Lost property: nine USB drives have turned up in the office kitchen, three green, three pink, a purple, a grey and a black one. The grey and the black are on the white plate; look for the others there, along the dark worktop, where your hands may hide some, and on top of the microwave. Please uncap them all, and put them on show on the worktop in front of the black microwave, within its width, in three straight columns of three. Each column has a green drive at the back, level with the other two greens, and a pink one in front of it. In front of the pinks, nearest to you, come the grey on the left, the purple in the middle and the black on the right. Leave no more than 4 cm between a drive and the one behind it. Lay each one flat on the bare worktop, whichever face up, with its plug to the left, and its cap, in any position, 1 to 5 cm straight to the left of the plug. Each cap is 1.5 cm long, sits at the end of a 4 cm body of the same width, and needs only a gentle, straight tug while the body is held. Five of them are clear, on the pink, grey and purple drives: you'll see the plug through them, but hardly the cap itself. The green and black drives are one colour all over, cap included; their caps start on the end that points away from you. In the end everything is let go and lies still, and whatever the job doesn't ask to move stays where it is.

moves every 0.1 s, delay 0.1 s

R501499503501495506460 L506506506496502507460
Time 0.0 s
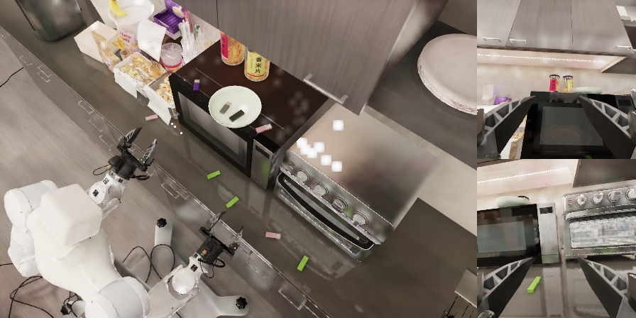C559 R501782360562484577579509439076e403785256 L426740423558450564573497431076e327785330

R503498507502489511460 L512511511492503515460
R506492508502487511472 L516511515493504517471
R507491510502488512491 L520513518494505516491
R507490511502488512500 L517516517495506516500
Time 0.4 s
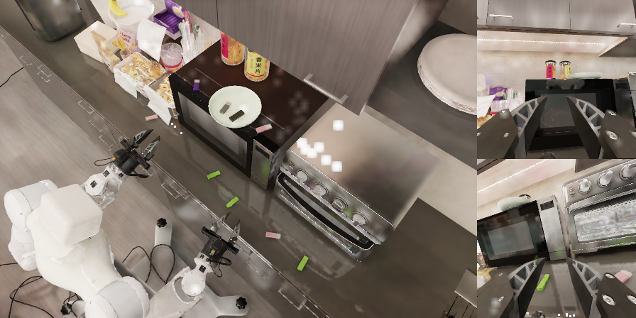C559 R502782363550493587585527454034e409787255 L434747429572474565568506427033e326786337

R506491512501488512500 L514517513495507516500
R507493513500489512500 L511518509495507517500
R506494514500489512500 L508517506496507517500
R504497514497490513500 L504516502496508517500
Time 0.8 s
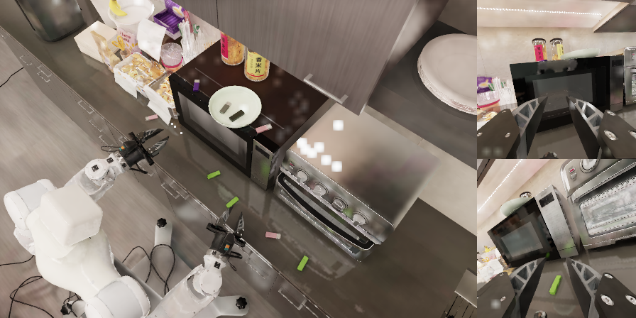C559 R504779369534501594584544469034e420790258 L439756433582498557557515419033e325786350

R502500513495490513500 L502516500497509516500
R500501512493492512500 L502516499498510516500
R498505511489494511500 L501518500497510516500
R495506510486497508500 L501517500498510516500
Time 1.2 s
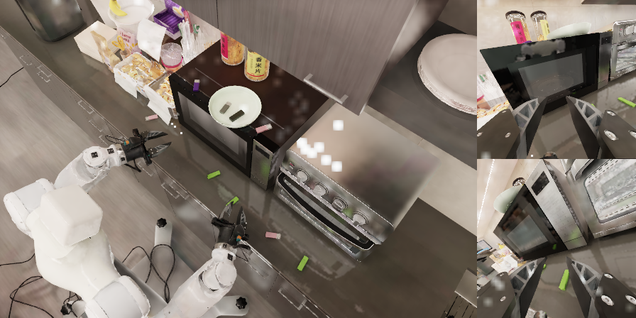C559 R503783374520519596577557473034e430792263 L440764432587522544539523411033e322782364

R494505508485500505500 L501518500498510516500
R491506508484501502500e525498499 L501519499498512515500
R491506507484502500500e542491480 L502519498498512515500
R488511505482503498500 L504521502498512515500
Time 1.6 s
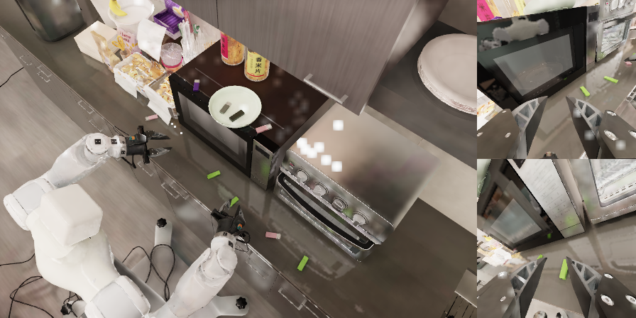C559 R501786377521542588573553457034e439792267 L441771431586543528518527405033e319773380

R487510505482503497500 L508520504499513514500e499464545
R486508506483503497500e530494508 L508522506498514515500e504462545
R489509505483504495500e524496515 L507522506498514515500
R488509505484504494500 L507521507498513514500
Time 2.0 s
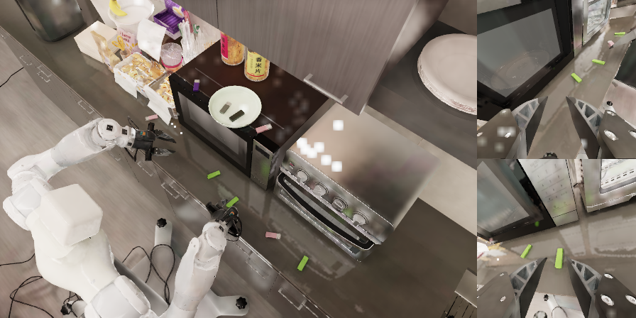C559 R497792378529563572571536440034e450790268 L445779432579560509492525404033e322761397

R487508505485504495500 L507522506498514514500
R487509506485505495500e511498528 L508522506498515513500
R489510505484505493500e533488519 L508523507498514513500
R489511504484505492500 L508523506497514512500
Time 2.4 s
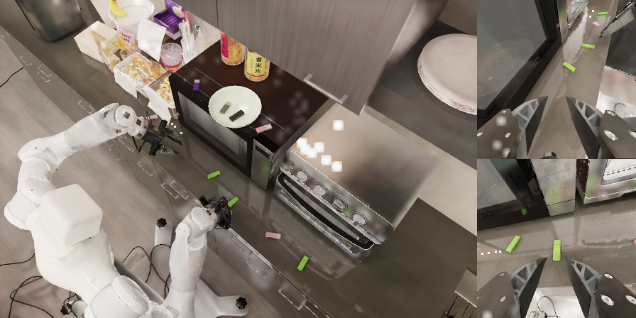C559 R492796379539575553567516428034e462783278 L448787434567574492467520408033e333754408

R492510503484505491500e637371523 L508522505497515512500
R505511492486505491500e595392522 L505514504498508507500
R516512484489507493500e554424513 L505511502498507506500
R519506487494505495500e524458504 L505513502498510507500
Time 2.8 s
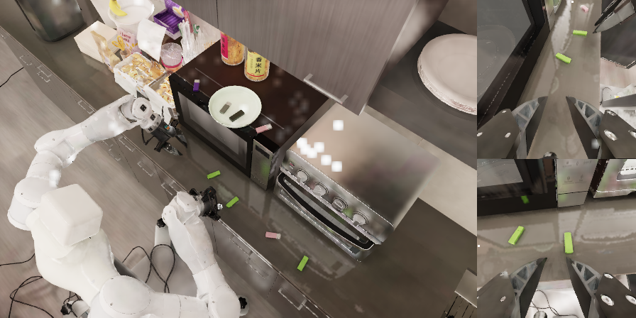C559 R489799380546579541565502424034e490760283 L450793435554581479450512414033e345751413

R506500497 L507512503498509506500
L502509502499505504500e513488506
L502506501499504504500e511486506
Re506486502 L501508503499505505500
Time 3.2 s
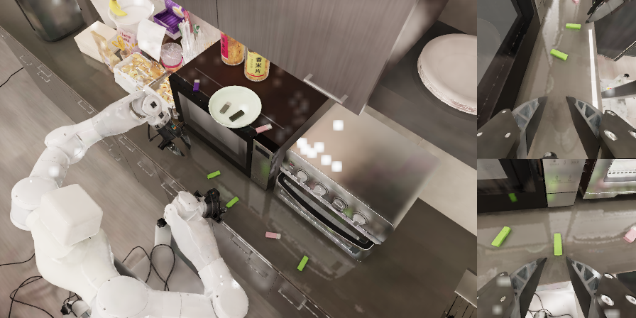C559 R490799380547579540564500423034e495752284 L452796436546584473441506420033e354748416

Re507483502 L503509501499506504500
L503508501499505504500
L503507502498505504500e517488504
L503506502498505503500e515486504
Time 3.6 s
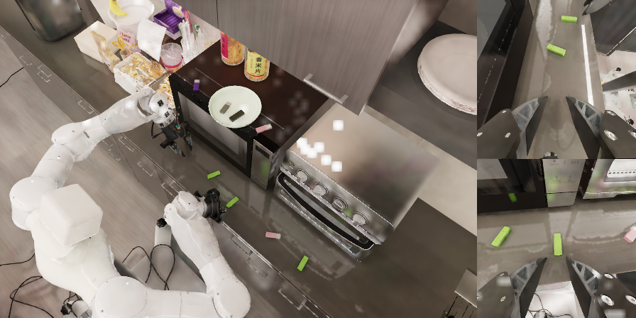C559 R490799380547579540564500423034e496748284 L454799436539586467434501425033e360745417

Re504489502 L500505502
Re504489502 L499503500
hold
hold
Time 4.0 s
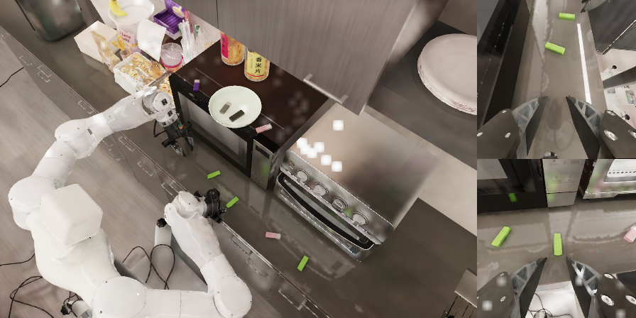C559 R490799380547579540564500423034e497746284 L454800437537586466433500426033e363742417

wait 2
R506505503500499500500
R511509505500498500500
R511507502
R507507501499499500500e503492500
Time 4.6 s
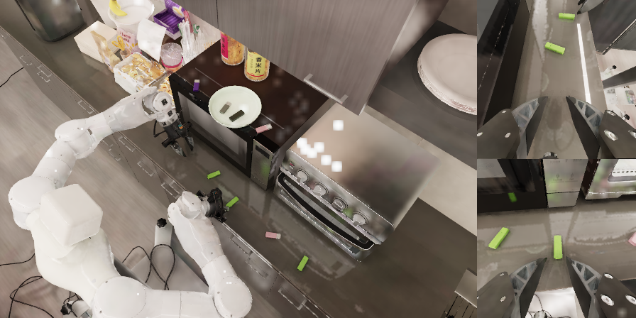C559 R493801381546579541565500424034e497745284 L454800437537586466433500426033e363742417

R506509503e503491501
R509507503500499499500
R505505502
R504504502
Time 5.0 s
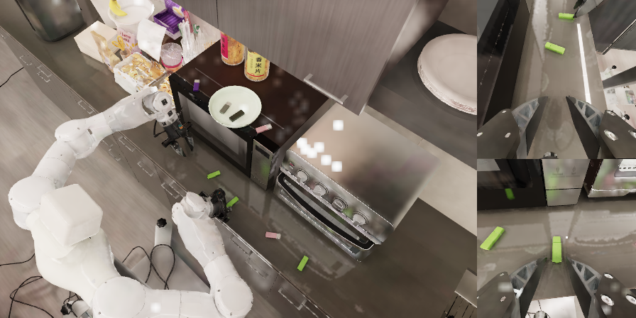C559 R495803382546579542567500426034e498743284 L454800437537586466433500426033e363742417

R504506502
R504507503e501495504
R503507502e501494505
R503504503
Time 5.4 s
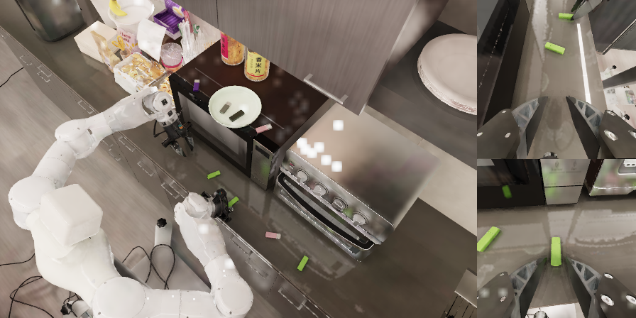C559 R496806383546579542567500426034e498743284 L454800437537586466433500426033e363742417

R502502501500500500466
R501501501500500500466
R501500500500500500481
R500500500500500500484
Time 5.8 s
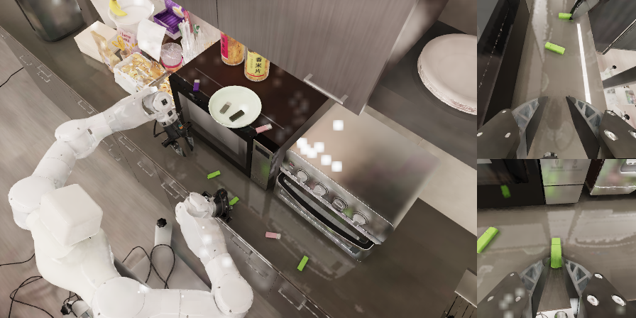C559 R497806383545579542567500426017e498742284 L454800437537586466433500426033e363742417

R500500500500500500484
R501500500500500500484
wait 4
R495492498500498499490 L500499499
R489484496500496499490 L501498499
R485482504500489500490 L500498499
R485484512500483500490 Le497491503
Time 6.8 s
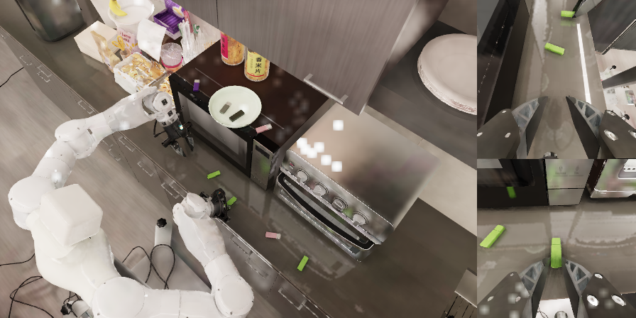C559 R493802383542579545573500432017e499740283 L454799437537586466432500426033e363742418

R487488516501481500490 Le497489503
R487490519501481500490 L498501502
R489493519500481500490 L499501501
R490494520500481499490
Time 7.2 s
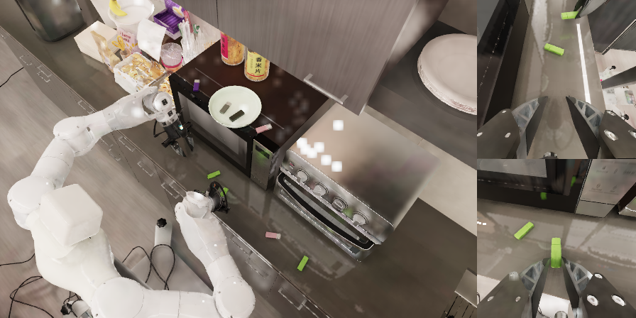C559 R486798391526579555590501457017e500737282 L454799436537586466432500426033e362739418

R491495520500482499490
R489496520500481500490 Le498491502
R490497521500481500490 Le498490502
R491498521500482499490 L498502502
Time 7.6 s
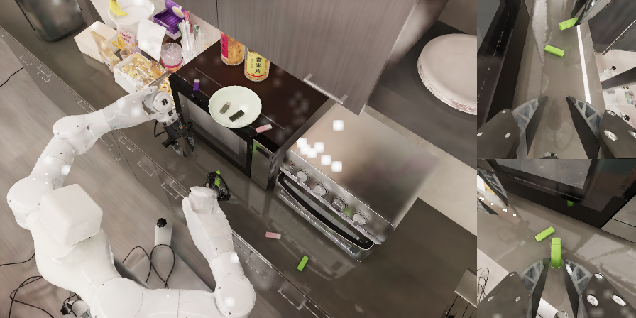C559 R481796399509579561599501484017e500734285 L454799436537586466432500426033e362738419

R490499521500482499490 L499502501
R490500520500481500490
R491501520500481500490
R492502520500481499490 Le498492502
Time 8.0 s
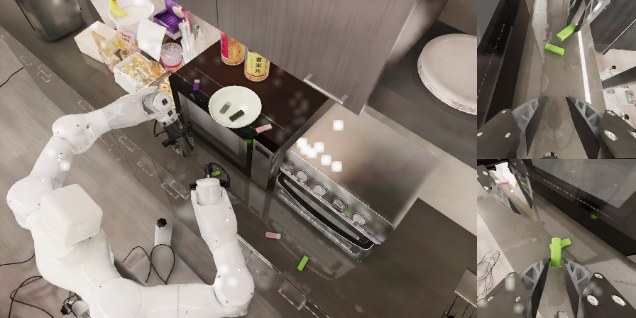C559 R476796408491579561599501514017e499731292 L454799437537586466432500426033e362736419

R491504520500481499490 Le498491502
R491504521500482499490 L497501502
R492505520500482499490 L498501501
R492505520500481499490
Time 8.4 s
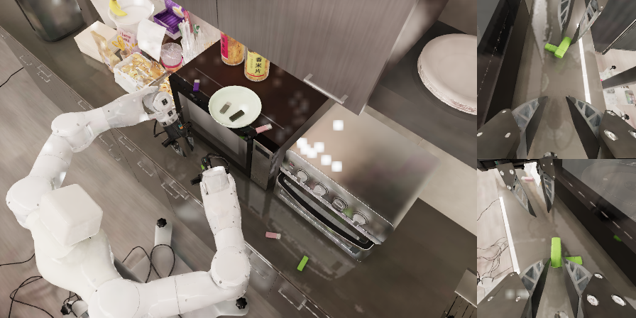C559 R470797416473578556591501542017e497728303 L454799437537586466432500426033e362735419

R493507520500481499490
R493507520500482499490
R498506511499491499490
R499506509500492499490 Le499492501
